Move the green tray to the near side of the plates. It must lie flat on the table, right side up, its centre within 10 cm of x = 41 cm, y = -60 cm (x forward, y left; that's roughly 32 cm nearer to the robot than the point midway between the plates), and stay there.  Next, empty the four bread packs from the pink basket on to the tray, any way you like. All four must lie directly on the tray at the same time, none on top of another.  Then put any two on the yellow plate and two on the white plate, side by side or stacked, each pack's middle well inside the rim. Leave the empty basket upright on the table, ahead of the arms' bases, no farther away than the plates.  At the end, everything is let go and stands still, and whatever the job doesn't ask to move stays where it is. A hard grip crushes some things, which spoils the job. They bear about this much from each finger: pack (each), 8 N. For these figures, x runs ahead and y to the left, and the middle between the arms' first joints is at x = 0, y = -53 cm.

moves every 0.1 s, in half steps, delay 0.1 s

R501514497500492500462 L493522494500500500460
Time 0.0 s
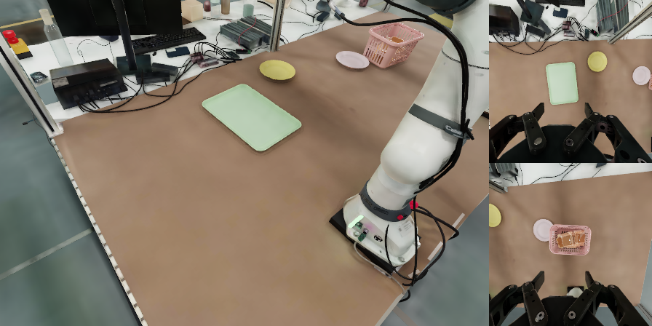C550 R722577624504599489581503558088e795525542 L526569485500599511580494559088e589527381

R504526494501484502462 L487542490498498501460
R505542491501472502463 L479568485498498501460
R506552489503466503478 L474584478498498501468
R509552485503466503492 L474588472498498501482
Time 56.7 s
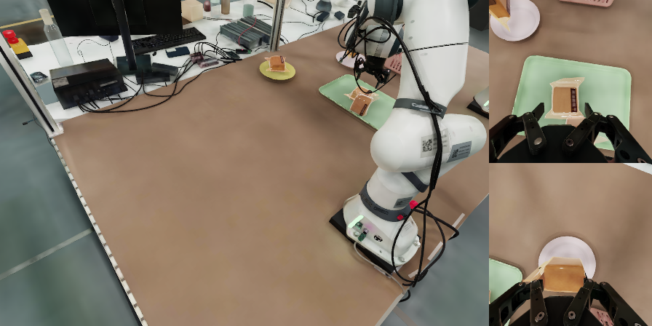C550 R661672610499600500551501586072e762555567 L651675521518596519575499434088e599550418

R479528513 L508582514
R473544518 L505564513504496500500
R466558522 L503548512504494500500
R466564522 L500532511505494502500
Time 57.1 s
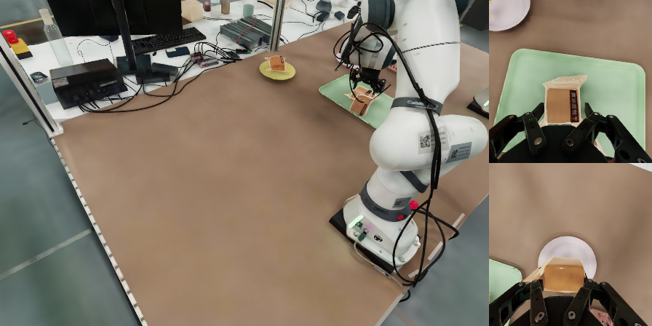C550 R661675610499600499551502586072e761557568 L652687522519596519574498433088e600556423

R468562523 L497522510503494503500
R474554521 L497510510503494503500
R478544520506498498500 L499504509503494501500
R480532519507496497500 L499500509503494501500
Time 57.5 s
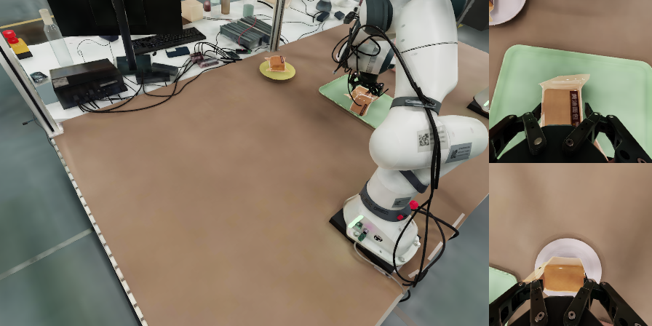C550 R659681610498600497552504585072e759561570 L652690522519596519574498433088e600558424

R480522521507496497500 L499498507503494501500
R482516520507496497500 L498500505503494501483
R483514522507496497500 L500500504503494501483
R485514521507496497500 L499500503503496501484
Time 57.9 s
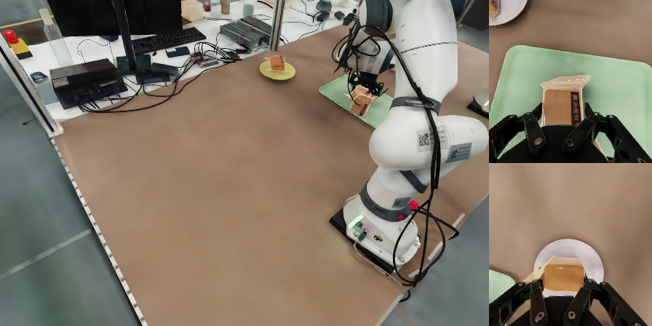C550 R659682610498600497552504585072e758563570 L652690523519596519575498434074e601558424

R485516521507496497500
R486514519507498497500
R486508514
R491500510
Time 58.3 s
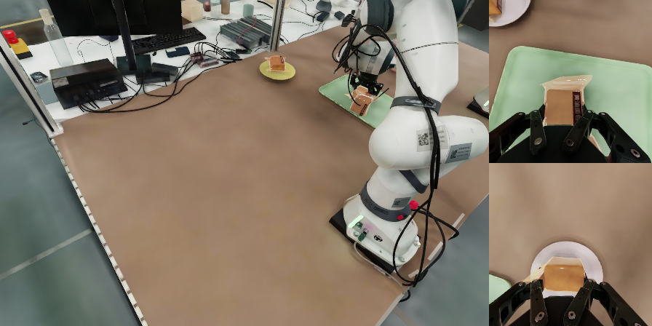C550 R657685612499600500550501586072e757564570 L652690523518596520576499435072e601558424

R498496505 L497498497
R503494503 L497498497
R505496502 L497498497
R506498500 L497498497
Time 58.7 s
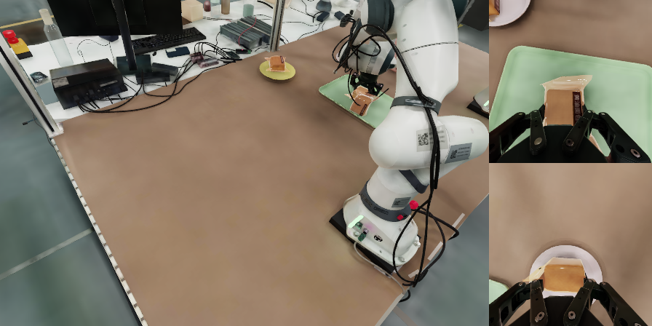C550 R656684613499600501551500586072e756566569 L652690523518596520576499435072e601558424

R506498498497500499517 L497498497
R506498498497500499517 L497498497
R504498499498500501516 L497498497
L497498497
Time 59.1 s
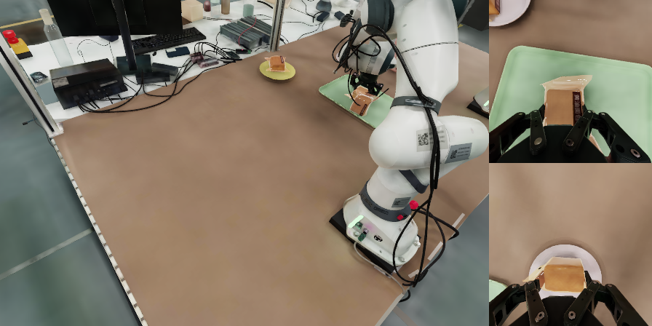C550 R657684613500600501551499586089e756566570 L652690523518596520576499435072e601558424

L497498497
L497498497
R500498496 L499498496
R500498496 L499498496
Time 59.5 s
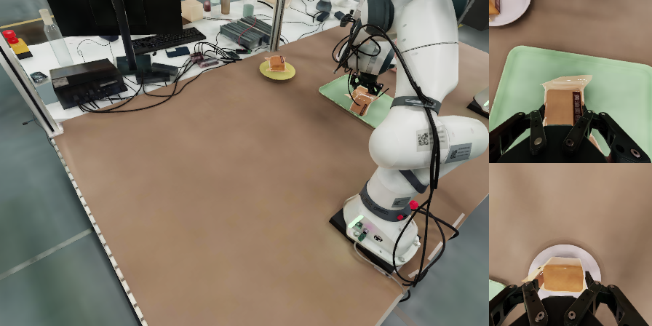C550 R657684613500600501551499586088e756566570 L652690523518596520576499435072e601558424

R500498494 L499498496
R500498494
R500498494
R500500496
hold
